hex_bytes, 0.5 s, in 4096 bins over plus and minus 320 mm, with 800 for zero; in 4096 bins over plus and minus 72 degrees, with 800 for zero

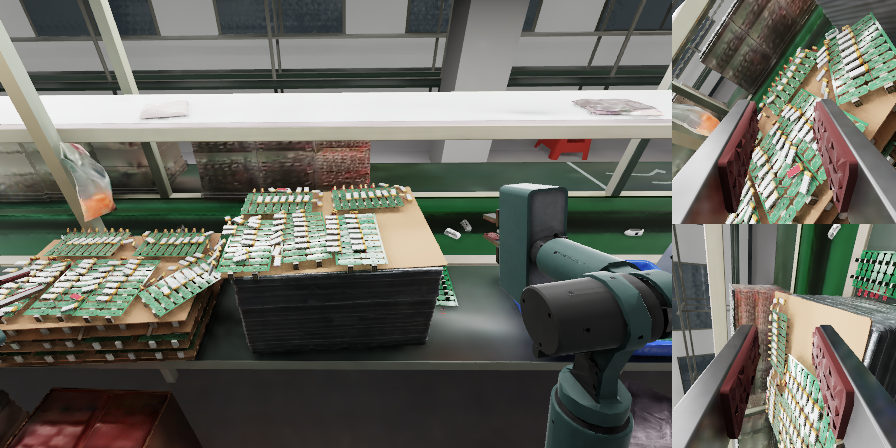R 251 299 428, 2 38 92, 9 92 -38, 23. L -517 372 382, 26 33 91, 59 69 -42, 24. Base. Camera 715, -1 56 83, 100 1 0

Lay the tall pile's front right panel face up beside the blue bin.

69679F87E8EA89F874BAA800800800800800800BA1800800800
